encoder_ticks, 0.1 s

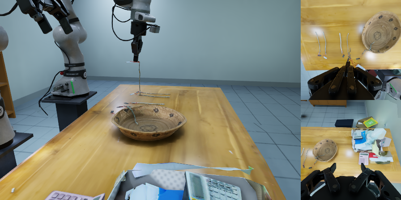R joints -2 -64 -9 -164 -7 126 -6, 342 -362 387, 44 -2 -90, 0 -100 2, 89. L joints 1 -15 -17 -139 -7 118 -10, 399 176 261, -12 0 -99, -3 -100 1, 4. Camera 646 -858 391, -16 94 -31, 99 17 0
2029,1323,1946,184,1973,3484,1976,89,2063,1883,1855,466,1965,3388,1932,4

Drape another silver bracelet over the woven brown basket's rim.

2029,1323,1946,184,1973,3484,1976,89,2053,1924,1825,521,1966,3364,1842,0
